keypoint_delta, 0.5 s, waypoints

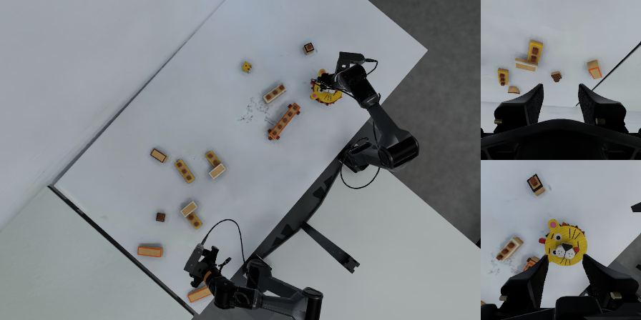R 329 1202 323, -1 99 11, 100 2 -10, 62. L -156 1173 -285, -48 83 28, -50 0 -86, 50. Camera 1340, 0 100 4, 100 0 0

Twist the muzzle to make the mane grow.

R501510509493499505493504463 L500500500498500496502500504
